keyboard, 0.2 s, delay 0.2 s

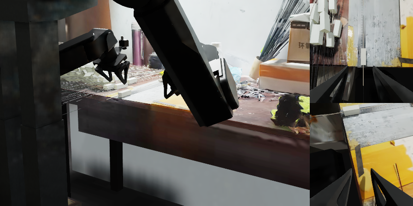R 57 339 1363, -33 84 44, 75 -5 66, 44. L -127 318 1475, 25 89 39, 84 1 -55, 59. Camera 384, 0 26 97, 100 -1 0

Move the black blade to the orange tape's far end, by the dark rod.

R> a4 f2 w5 k1 q2 x6 L> f1 s1
